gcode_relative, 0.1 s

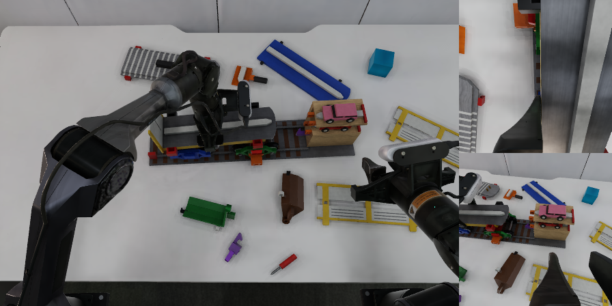R 241 -261 232, 75 14 -65, 17 -98 0, 40. L 390 42 78, 1 -7 -100, -100 -4 -1, 80. Camera 11 5 845, 38 0 -92, -2 -100 -1

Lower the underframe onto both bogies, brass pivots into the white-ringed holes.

T2 G91 G1 X0.0 Y0.0 Z0.0 A0.0 B0.0 C0.0 S38.5
